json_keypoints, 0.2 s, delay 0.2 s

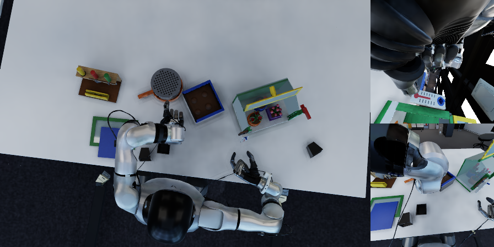R 219 -207 62, 95 29 7, 29 -96 3, 38, tips -14 -71 135, -14 -123 132, 0 -81 80, 14 -82 76, 29 -85 72. L 338 82 88, 94 35 -5, -5 -2 -100, 29, tips -7 72 134, -10 113 132, -1 80 80, 14 84 74, 31 84 74. Camera 85 -33 1461, 14 3 -99, 20 -98 0
{"right": {"points": [104.7, -242.8, 53.5, 210.5, -179.7, 61.3, 227.6, -235.2, 63.0], "thumb": [-13.6, -71.0, 135.2], "index": [-13.7, -122.6, 132.4], "middle": [-0.1, -80.9, 80.2], "ring": [14.2, -82.1, 75.8], "little": [29.0, -84.7, 72.4]}, "left": {"points": [225.9, 40.1, 94.6, 337.0, 81.3, 63.8, 339.4, 82.5, 112.3], "thumb": [-7.0, 71.6, 134.0], "index": [-9.9, 113.3, 132.0], "middle": [-0.5, 80.4, 79.5], "ring": [14.3, 83.6, 74.0], "little": [30.7, 84.2, 74.4]}}

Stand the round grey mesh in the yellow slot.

{"right": {"points": [104.8, -242.7, 53.6, 210.4, -178.6, 61.5, 228.0, -236.4, 63.2], "thumb": [-13.4, -71.6, 135.1], "index": [-13.6, -122.3, 132.4]}, "left": {"points": [238.7, 45.4, 92.5, 349.5, 87.0, 59.4, 352.2, 87.9, 113.1], "thumb": [-6.8, 72.3, 133.8], "index": [-9.7, 112.6, 131.9], "ring": [14.3, 83.6, 74.1]}}
